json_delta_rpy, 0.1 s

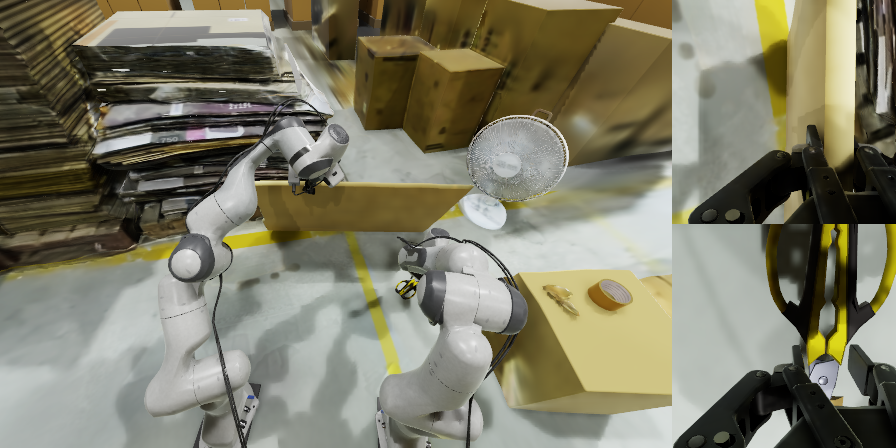R 526 -399 82, -1 0 -100, 71 70 0, 39. L 653 119 488, 33 38 -86, 91 10 40, 19. Camera -121 -48 1152, 67 4 -75, 9 -100 3

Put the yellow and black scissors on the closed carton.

{"right": {"position": {"x": 0.1, "y": -0.1, "z": -1.0}, "grip": 0.01}, "left": {"grip": 0.00}}
